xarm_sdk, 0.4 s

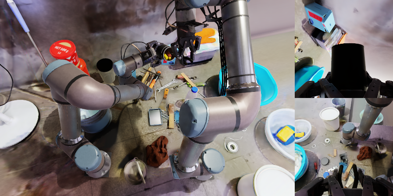R 390 -152 497, -40 -19 -90, -43 90 0, 53. L 594 -64 357, 59 -80 -11, 45 21 87, 78. Camera -146 29 1061, 50 -1 -86, 2 -100 2
right.set_servo_cartesian([390.2, -151.7, 496.5, -179.9, -26.0, -154.9])
right.set_gripper_position(514)
left.set_servo_cartesian([594.2, -63.9, 356.8, 97.3, 28.7, 39.9])
left.set_gripper_position(756)

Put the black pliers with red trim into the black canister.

right.set_servo_cartesian([423.7, -136.4, 476.7, -179.9, -26.0, -154.8])
right.set_gripper_position(129)
left.set_servo_cartesian([594.0, -64.1, 356.4, 97.4, 28.8, 39.9])
left.set_gripper_position(361)
